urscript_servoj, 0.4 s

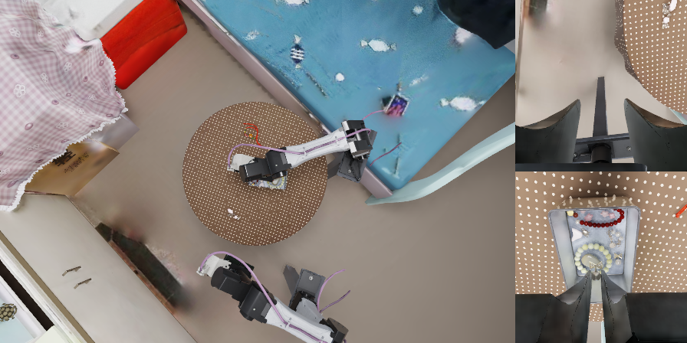R joints 37 107 89 -56 7 24, 310 -81 109, 28 7 -96, 21 -98 -1, 10. L joints -9 77 81 -67 0 -1, 280 270 222, 46 -6 -89, -13 -99 1, 49. Camera 272 69 1405, 5 -11 -99, -93 -36 -1
servoj([0.6514, 1.8705, 1.5557, -0.9791, 0.1176, 0.4247]) # right
rq_move(226) # right
servoj([-0.1501, 1.3482, 1.4212, -1.1617, -0.0061, -0.0209]) # left
rq_move(111) # left

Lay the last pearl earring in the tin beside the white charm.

servoj([0.6522, 1.8772, 1.5270, -0.9477, 0.1428, 0.4720]) # right
rq_move(241) # right
rq_move(110) # left
